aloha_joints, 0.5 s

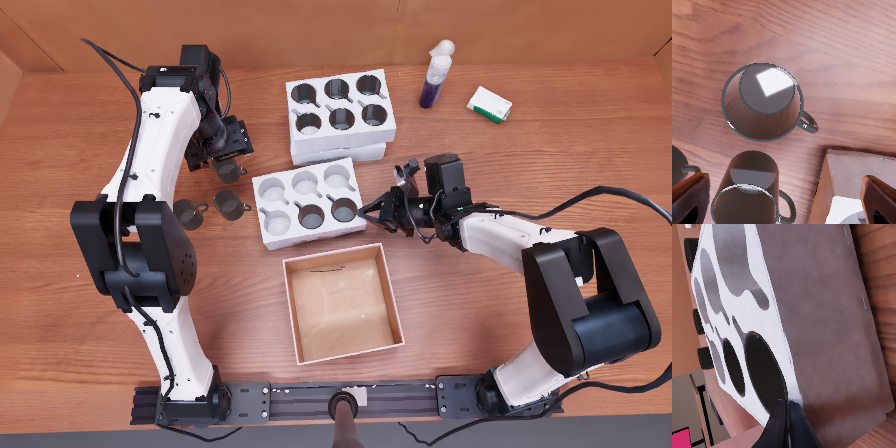R joints 15 105 48 6 -49 44, 343 -33 67, 21 83 -52, -10 -51 -85, 0. L joints -1 126 112 -71 -1 -20, 447 239 110, 10 1 -100, 32 -95 2, 73. Camera 64 30 795, 33 -1 -94, -2 -100 0
[-0.026, 2.193, 1.950, -1.238, -0.011, -0.357, 0.80, 0.253, 1.839, 0.832, 0.101, -0.857, 0.769, 0.00]

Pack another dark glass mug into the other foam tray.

[0.011, 2.281, 2.043, -1.258, -0.002, -0.551, 0.81, 0.258, 1.847, 0.814, 0.086, -0.835, 0.781, 0.00]
